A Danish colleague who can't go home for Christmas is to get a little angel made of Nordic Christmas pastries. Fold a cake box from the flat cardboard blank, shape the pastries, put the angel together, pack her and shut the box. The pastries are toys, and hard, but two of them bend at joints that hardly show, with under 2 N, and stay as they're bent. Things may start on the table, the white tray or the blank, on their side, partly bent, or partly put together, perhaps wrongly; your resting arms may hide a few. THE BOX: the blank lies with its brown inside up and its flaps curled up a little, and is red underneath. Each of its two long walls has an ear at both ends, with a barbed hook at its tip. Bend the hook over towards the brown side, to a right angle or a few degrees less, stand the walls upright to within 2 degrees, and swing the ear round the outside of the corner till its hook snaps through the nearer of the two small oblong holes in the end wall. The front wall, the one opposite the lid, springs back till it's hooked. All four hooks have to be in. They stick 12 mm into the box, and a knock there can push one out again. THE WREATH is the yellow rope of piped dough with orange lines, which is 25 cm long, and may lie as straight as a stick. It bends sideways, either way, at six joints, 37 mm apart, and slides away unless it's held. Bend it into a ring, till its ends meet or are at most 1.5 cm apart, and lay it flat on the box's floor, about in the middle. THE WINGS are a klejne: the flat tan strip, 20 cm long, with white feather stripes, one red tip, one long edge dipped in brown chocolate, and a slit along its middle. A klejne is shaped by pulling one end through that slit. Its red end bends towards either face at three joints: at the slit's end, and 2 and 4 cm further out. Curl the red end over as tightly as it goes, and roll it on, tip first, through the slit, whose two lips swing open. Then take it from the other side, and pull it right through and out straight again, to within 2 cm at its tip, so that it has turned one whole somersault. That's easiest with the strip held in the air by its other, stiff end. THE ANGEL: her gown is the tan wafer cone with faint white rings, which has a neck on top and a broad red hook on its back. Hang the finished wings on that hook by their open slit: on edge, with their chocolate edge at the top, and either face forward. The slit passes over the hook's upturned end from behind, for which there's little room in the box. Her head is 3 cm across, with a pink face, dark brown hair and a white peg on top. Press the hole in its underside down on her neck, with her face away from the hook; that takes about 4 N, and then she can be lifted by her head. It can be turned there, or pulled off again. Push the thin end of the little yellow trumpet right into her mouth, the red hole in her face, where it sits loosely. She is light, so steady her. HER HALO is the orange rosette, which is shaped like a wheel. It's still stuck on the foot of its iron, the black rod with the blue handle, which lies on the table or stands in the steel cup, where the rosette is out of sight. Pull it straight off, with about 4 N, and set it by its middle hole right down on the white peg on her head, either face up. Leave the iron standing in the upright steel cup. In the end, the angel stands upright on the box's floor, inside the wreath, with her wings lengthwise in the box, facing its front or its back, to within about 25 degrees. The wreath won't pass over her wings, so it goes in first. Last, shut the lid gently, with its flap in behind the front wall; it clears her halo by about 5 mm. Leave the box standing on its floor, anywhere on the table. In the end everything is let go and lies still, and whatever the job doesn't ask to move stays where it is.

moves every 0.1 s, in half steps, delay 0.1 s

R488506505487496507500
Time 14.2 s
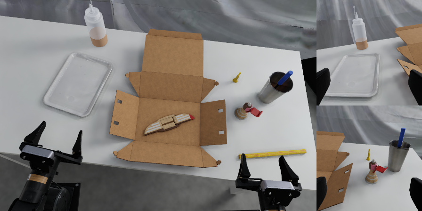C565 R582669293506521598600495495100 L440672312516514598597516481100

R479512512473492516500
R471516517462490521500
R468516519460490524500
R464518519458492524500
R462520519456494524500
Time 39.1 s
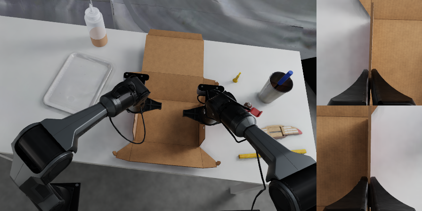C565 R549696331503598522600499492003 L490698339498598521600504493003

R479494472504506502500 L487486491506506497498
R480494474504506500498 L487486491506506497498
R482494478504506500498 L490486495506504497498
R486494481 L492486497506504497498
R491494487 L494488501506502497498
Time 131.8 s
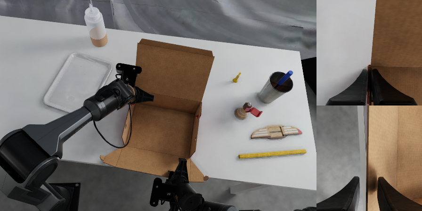C565 R519706284480586547515455588021 L487693352508588546599500483005

R504504502
R504504502
R504506502
R504506502
R504504502
R504504502
R504504502
R504504502
R506490518492502499500
R509474531484502501500
R508460541476498504500
R502450542471496509500
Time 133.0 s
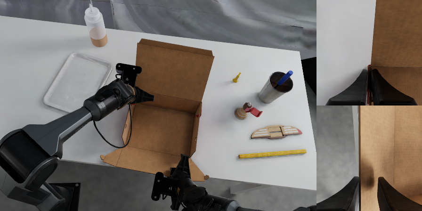C565 R522705287482589541517462591021 L487693352508588546599499484005

R500450548469496509500
R500454550467496509500
R502460550469496509500
R502472546471496509500
R501482538476498506500
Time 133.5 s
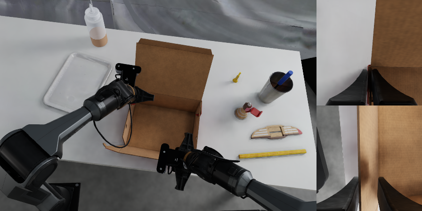C565 R523697296478595522518482597021 L487693352508588546599499484005

R501488532480498506500
R500490528484498505500
R500492526486500505500
R500494522488500503500
R499494514492500503493
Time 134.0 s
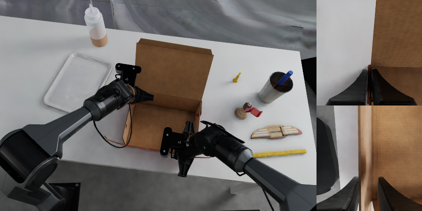C565 R524696302475597508517496598021 L487693352508588546599499484005

R499494508494500503493
R499496506494500503490
R498496504494500503493
R498496504496500502492
R498496504496500502493
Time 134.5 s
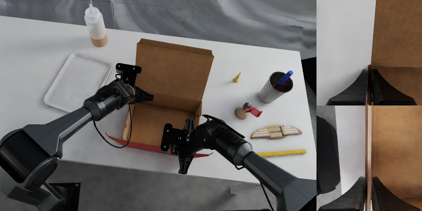C565 R524695302475597504517500599006 L487693352508588546599499483005

R499502506
R498510502
R498514502
R498514500
R500512500
